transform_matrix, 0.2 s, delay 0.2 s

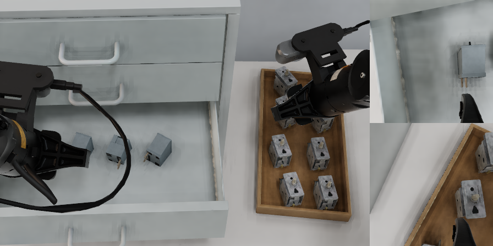R 542 -194 91, 51 21 -83, 39 -92 0, 41. L 395 170 170, 47 -5 -88, -13 -99 -1, 32. Camera -1 -3 765, 60 -1 -80, -1 -100 1
right matrix: 0.768 0.390 0.509 0.542 0.326 -0.921 0.214 -0.194 0.552 0.002 -0.834 0.091; gripper: 0.041
left matrix: 0.871 -0.133 0.474 0.395 -0.123 -0.991 -0.053 0.170 0.476 -0.012 -0.879 0.170; gripper: 0.032

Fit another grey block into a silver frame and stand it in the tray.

right matrix: 0.776 0.443 0.449 0.541 0.375 -0.897 0.235 -0.192 0.507 -0.014 -0.862 0.087; gripper: 0.042
left matrix: 0.871 -0.133 0.472 0.395 -0.122 -0.991 -0.053 0.170 0.475 -0.012 -0.880 0.170; gripper: 0.033
